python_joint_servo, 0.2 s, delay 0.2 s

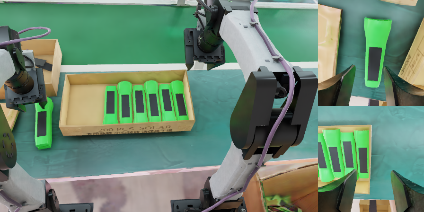R joints 2 98 90 -56 0 0, 386 -196 188, 45 2 -89, 3 -100 0, 57. L joints 14 90 61 -41 -1 2, 304 293 90, 33 11 -94, 22 -97 -3, 47. Camera -124 3 718, 56 -11 -82, -6 -99 9
right.servo_j([0.026, 1.711, 1.578, -0.969, -0.005, 0.000])
right.gripper.move(0.057)
left.servo_j([0.251, 1.565, 1.065, -0.710, -0.018, 0.038])
left.gripper.move(0.047)

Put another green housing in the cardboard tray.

right.gripper.move(0.058)
left.servo_j([0.249, 1.569, 1.036, -0.709, 0.015, 0.056])
left.gripper.move(0.046)
